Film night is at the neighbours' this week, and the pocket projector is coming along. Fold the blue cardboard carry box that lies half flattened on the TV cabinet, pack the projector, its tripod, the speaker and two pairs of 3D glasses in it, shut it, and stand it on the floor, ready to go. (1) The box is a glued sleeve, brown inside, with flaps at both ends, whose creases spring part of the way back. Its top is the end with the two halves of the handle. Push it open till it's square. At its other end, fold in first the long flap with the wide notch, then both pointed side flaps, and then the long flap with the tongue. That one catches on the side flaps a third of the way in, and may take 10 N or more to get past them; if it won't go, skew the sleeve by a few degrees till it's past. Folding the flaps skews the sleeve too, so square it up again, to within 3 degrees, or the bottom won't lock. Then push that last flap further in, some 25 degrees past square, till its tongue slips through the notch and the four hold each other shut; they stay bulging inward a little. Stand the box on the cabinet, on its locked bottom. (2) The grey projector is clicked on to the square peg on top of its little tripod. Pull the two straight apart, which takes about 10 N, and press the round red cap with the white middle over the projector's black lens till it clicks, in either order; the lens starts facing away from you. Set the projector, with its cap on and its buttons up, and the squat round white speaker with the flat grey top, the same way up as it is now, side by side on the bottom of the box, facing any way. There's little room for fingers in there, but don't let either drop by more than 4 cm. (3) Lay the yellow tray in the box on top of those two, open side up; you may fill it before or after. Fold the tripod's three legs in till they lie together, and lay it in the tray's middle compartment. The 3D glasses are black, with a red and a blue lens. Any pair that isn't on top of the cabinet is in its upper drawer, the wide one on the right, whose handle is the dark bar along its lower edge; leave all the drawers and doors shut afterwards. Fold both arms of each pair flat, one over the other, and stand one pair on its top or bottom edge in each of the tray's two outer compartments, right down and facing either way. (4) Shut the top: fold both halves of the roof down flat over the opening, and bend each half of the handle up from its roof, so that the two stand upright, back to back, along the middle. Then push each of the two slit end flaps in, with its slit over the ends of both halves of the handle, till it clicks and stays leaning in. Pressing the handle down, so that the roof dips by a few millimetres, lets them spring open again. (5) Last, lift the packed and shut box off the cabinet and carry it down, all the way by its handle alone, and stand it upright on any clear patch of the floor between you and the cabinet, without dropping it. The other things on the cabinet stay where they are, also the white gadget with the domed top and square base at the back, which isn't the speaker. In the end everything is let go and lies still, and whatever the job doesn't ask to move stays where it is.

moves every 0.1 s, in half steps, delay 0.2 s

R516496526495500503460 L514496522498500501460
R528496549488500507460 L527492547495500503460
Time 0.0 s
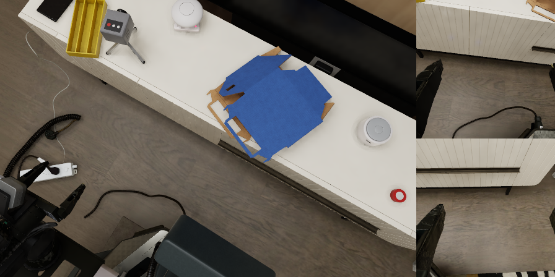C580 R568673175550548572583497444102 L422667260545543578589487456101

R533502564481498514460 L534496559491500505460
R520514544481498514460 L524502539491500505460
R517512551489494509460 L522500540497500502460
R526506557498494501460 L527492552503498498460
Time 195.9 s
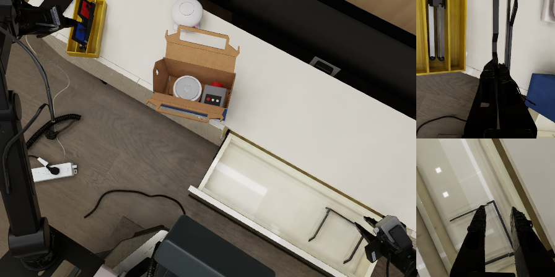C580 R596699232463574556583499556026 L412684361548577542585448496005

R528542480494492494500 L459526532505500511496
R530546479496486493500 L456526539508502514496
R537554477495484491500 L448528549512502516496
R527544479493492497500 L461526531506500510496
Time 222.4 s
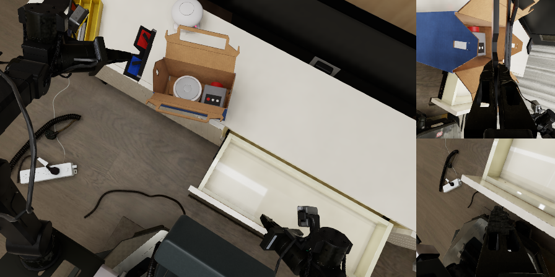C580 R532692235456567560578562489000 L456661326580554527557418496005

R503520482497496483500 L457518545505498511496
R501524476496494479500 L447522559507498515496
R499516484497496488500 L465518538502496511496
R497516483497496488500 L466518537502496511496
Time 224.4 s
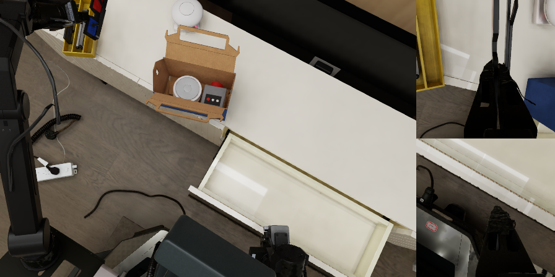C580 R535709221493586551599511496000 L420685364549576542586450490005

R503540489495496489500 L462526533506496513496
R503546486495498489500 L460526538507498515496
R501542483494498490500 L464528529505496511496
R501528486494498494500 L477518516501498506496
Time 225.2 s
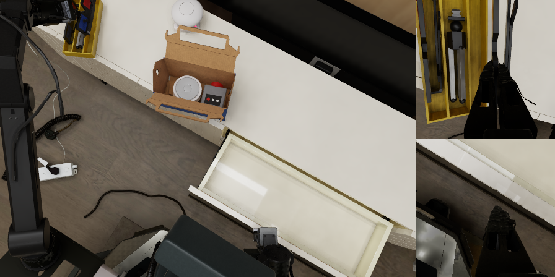C580 R535719219500587549600500499000 L410695373538580547592461491005

R504524495 L496514500
R502522496 L498512501
R502522496 L498514501
R502522496 L498518501
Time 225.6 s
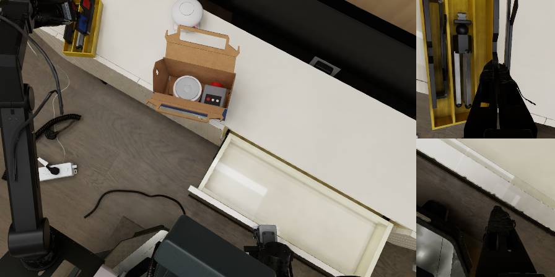C580 R536723219500587549600500499000 L409697374537580548592462491005

R504518495 L498514501
R503512493 L500508500
R502506496
R502504496
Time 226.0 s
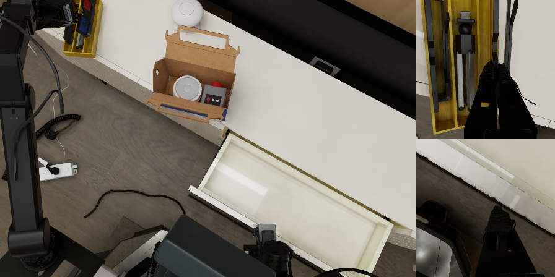C580 R536725220500587549600500499000 L408700374537580547592462491005

R502504496
R502504496
R501502497
hold
hold
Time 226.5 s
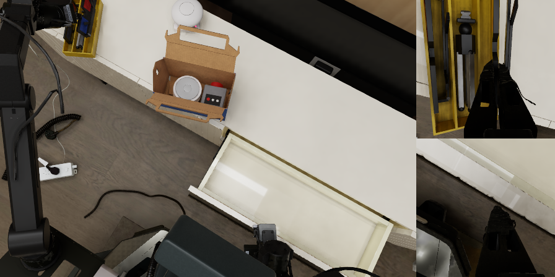C580 R536726219501588548600500499000 L408700374537580547592462492005

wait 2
R509500515501498497500 L500512496
R517500532 L500522493499500503496
R527498552504504500500 L498530489
R536492567507508500500 L501528490
R551484591514514496500 L492514495
R559478607520516495500 L486504497499500503496
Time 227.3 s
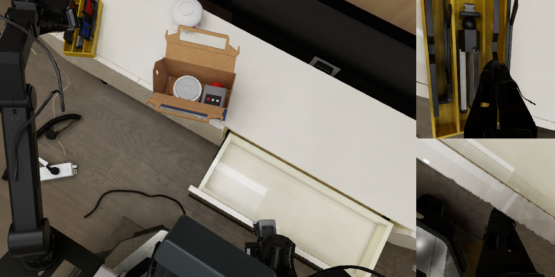C580 R537728220498590543600501503000 L408704373536580547593463492005

R551478595520516495500 L486498499
R549478592521516496500 L488498500500500512496
R549480592518514496500 L492496502502500518496
R543484582517512497500 L498496501502500515496
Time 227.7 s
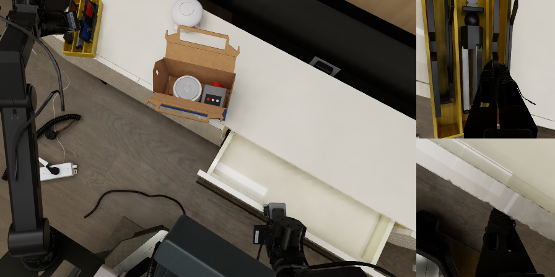C580 R544728232502589546600500497000 L407706372535581547593465492005

R546482587517514497500 L504494500501500513496
R549482587517514497500 L503492498502502515496
R544484579517512497500 L504494500501502513496
R545484580517512497500 L504496500501502513496
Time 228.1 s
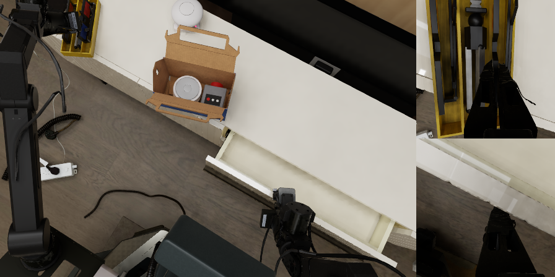C580 R550728243505587549600499492000 L406706373525584548597475492005

R542484575515512498500 L504500500501500513496
R540482572515512498500 L504498500501500513496
R532484560512508497500 L503498498501502509496
R529484550511506498500 L503500498502502511496
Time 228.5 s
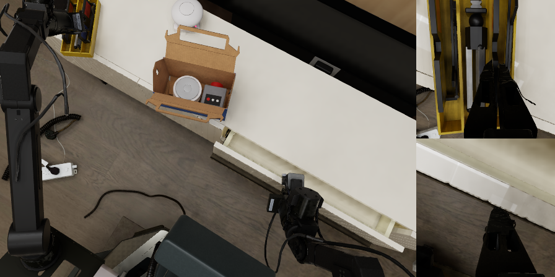C580 R556728253508585552599499487000 L406706373517586549599485492005

R527482547511506498500 L502500499501502513496
R524484544511504498500 L504500500501502513496
R521484539511504498500 L504498500501500509496
R519484535510504496500 L504502500501500506496
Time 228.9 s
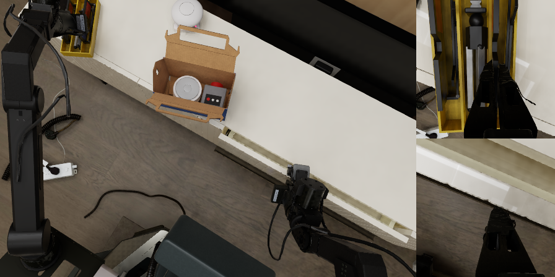C580 R559727258509584553599499485000 L406707373510586549599493492005

R519484535510504496500 L503506501500502504496
R519484535510504496500 L502510499500502507496
R520484537508504498500 L502512499500502507496
R518484533508502498500 L504512500
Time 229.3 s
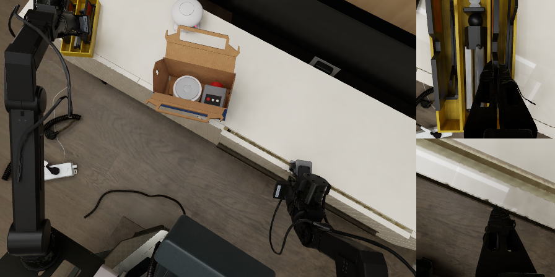C580 R560727261509584554599499484000 L407707373507587550600497492005

R516484530511502498500 L502510499
R513484525511502498500 L499508498
R511484521508504498500 L499504498
R511484521508504498500
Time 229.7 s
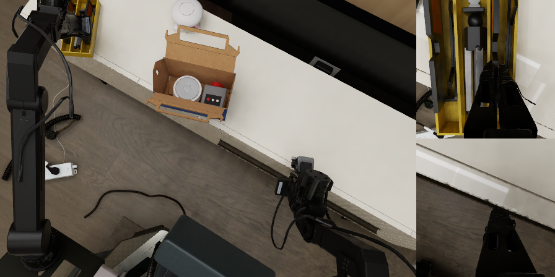C580 R561727263509584554599499484000 L407708373504586550600500492005

R511484521510504496500
R511482521510504496500
R511484521508502498500
R511484521509502499500
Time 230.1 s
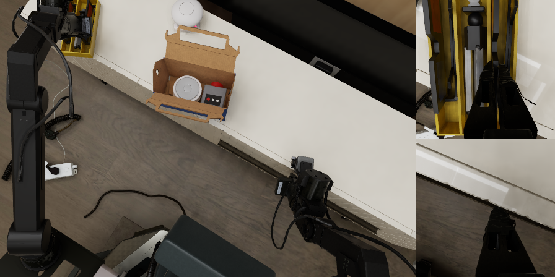C580 R561727263509584554599499484000 L407709373504587550600500492005

R510484520509504499500
R510484520509504499500
R510484520510502496500
R510484520510502496500
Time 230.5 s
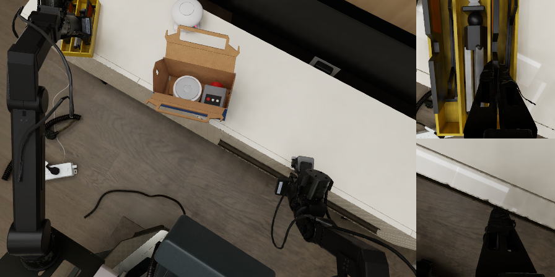C580 R561727263509584553599499484000 L407709373504587550600500491005

R510484520508502498500
R510484520508502498500
R510484520508502498500
R496470498511502498500
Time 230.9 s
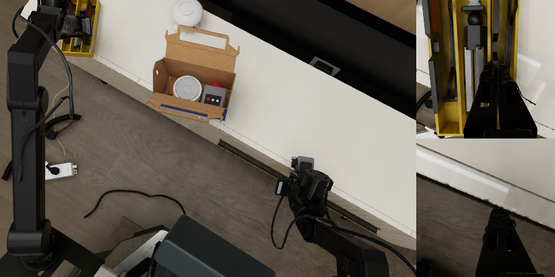C580 R561727263509584554599499484000 L407709373504587550600500491005

R481454477511500498500
R481456477506500499500
R468462478505490504500 L500500500501500502514
R457468475506482506500 L500500500501500502505
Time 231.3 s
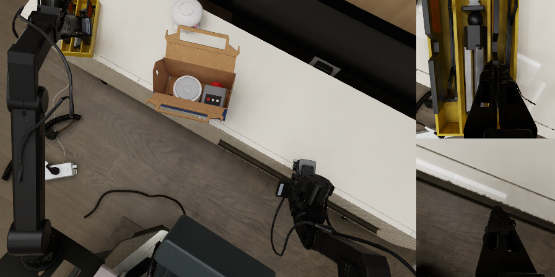C580 R562723262512580558598498482000 L407709373504587550600500491005

R452472475506478506500
R457472484508480505500
R461474491508480505500 L501480497
R460478489506478506500 L501462494
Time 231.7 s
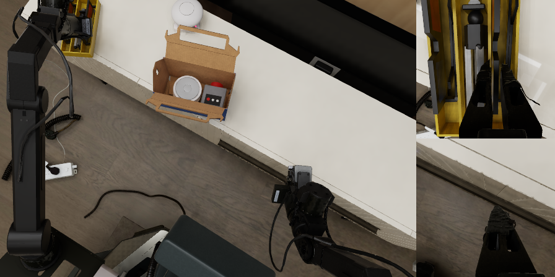C580 R556716261505576565600501492000 L407709372504587550600500491009

R461480491506478506500 L501446494
R461480491508480505500 L498440497
R461480491508480505500 L489450479504498500500
R461480491506478506500 L482460459509498499500
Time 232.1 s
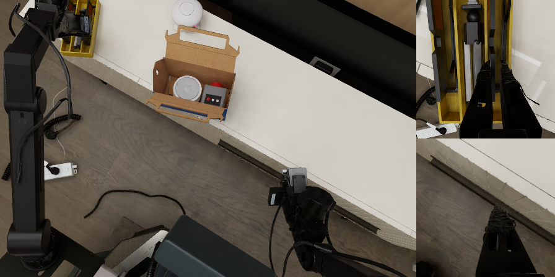C580 R551711262495571570600503503000 L408705371504587549600500491009

R475490490502486503500 L477482436511498498500
R485500488498494501500 L473500430509498499500
R489508486494496501500 L474512431507498500500
R488510484494496501500 L482512455
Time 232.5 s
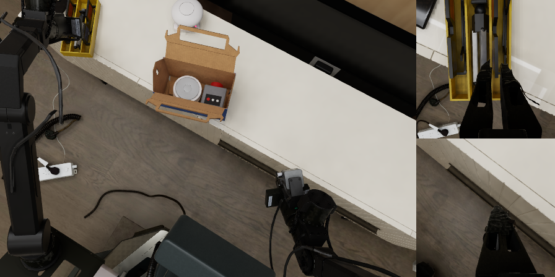C580 R546706263486566574599504514000 L405697364505583556600501490009

R489508486494498501500 L486516466502498499539
R492508486494498501500 L490514476504498500539
R494506490 L489516474504498500526
R496504493 L491514477502498499507
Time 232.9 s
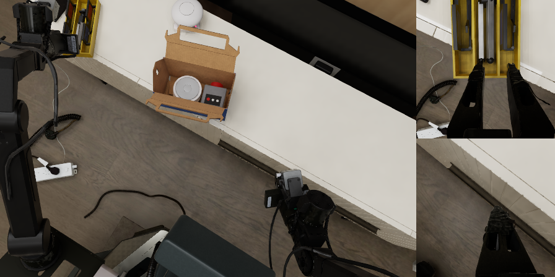C580 R545707262486566574599505515000 L402700356505581558600501491031

R498502497 L491510482502498499500
L492506486
L492506486504498500500
L492508486
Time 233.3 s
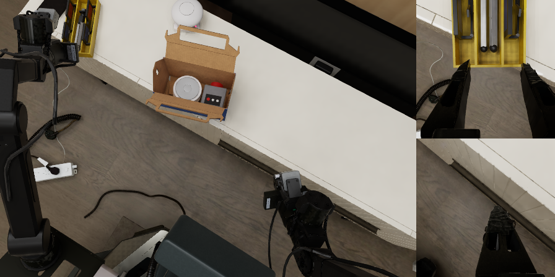C580 R544707261485567572599505516000 L401702353505580560600501491047

L492508486
L494504490
L495500496
L497496499
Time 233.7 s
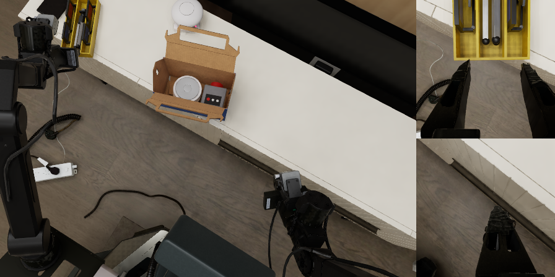C580 R544707261485567572599505516000 L400704350505579561600501491047

L498496501
L497496499
L497496499
hold
hold
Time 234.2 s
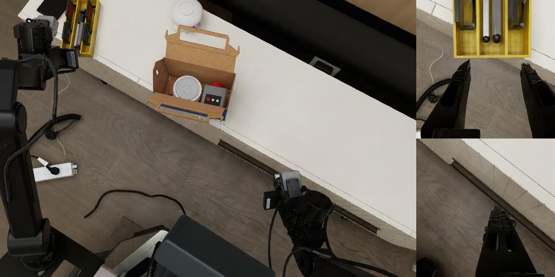C580 R544707261485567572599505516000 L400704350505579561600501491047

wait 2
L499516514
L500528526502498499500
L500528523
L502530518
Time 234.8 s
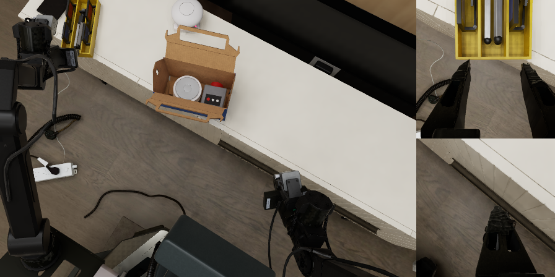C580 R544707261485567572599505516000 L400705351504579562600501492047

L505526520
L506524522
L506520513
L505516511
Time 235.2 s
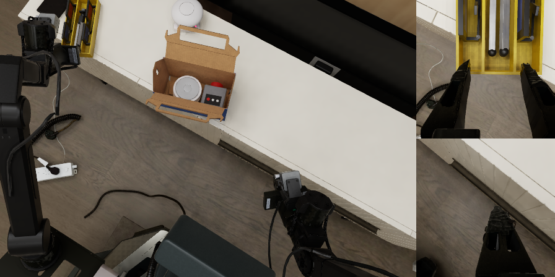C580 R544707261485567572599505516000 L399709355504578562600501493047

L505512511
L506516510
L506518510
L507518512
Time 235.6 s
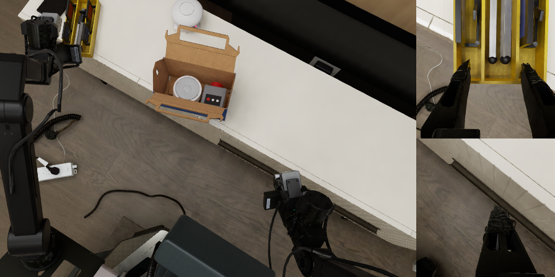C580 R544707261485567572599505516000 L399711357504578562600500493047

L506516510
L504510507
L505506504
L504504502
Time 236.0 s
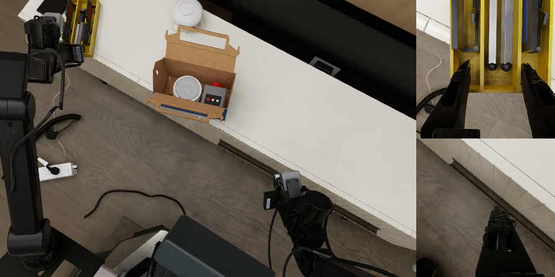C580 R544707261485567572599505516000 L399714358504578562600500493047

L506504501
L506506501
L506506501
L503504501
hold
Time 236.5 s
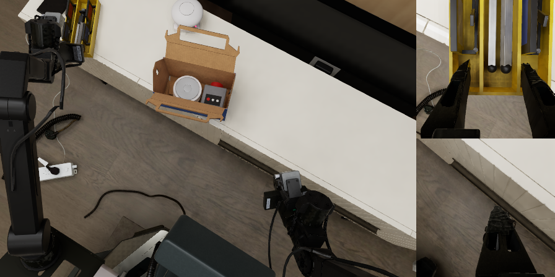C580 R544707261485567572599505516000 L400714359504578562600500493047

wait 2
L502504499
L503506498499502498500
L503506498497502499475
L500502500500502500474
L500500500500500500484
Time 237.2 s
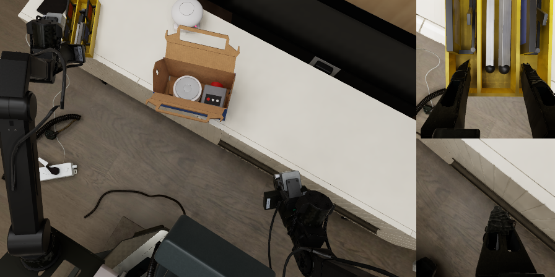C580 R544707261485567572599505516000 L400715359504579562600500493047

L499502498500500500487
L499502498500500500487
L499502498500500500487
hold
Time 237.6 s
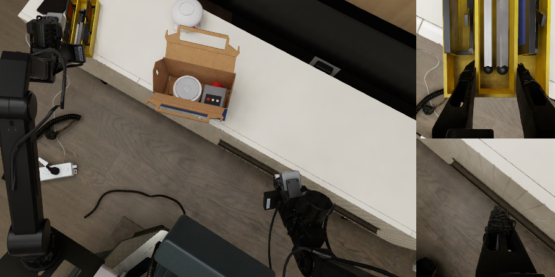C580 R544707261485567572599505516000 L400715359505579562600500492036

hold
R491492508504494502500 L499478498
R481486519508488502500 L499452498
R480482524508486502500 L499428494500504500490
R480482524508488502500 L497408495503508501490
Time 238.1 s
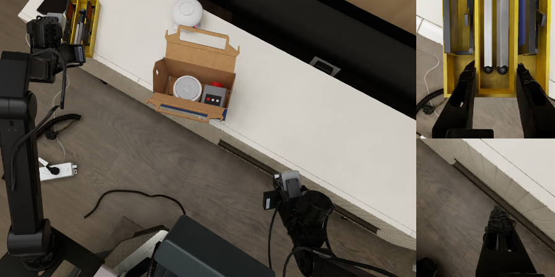C580 R543707262483566573598506518000 L400714358505579561600500492036

R484488517506492501500 L496412505508508502490
R483492515506492501500 L499408506511508503490
R482492516507490503500 L501406497510512501490
R483492515504490502500 L497408495508510502490
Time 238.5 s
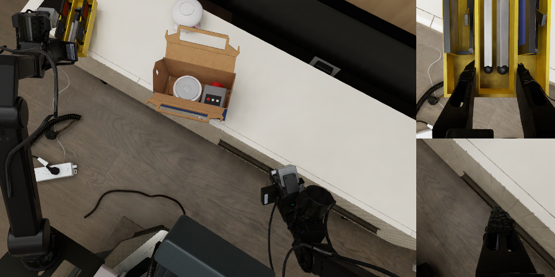C580 R540703266477562575597506525000 L400704355508581558599499488036

R484492517504490502500 L500404496510514501490
R481490519506490501500 L506404491510518501490
R484492517506490501500 L509410492510516501490
R480492517507488503500 L524420493513526502490
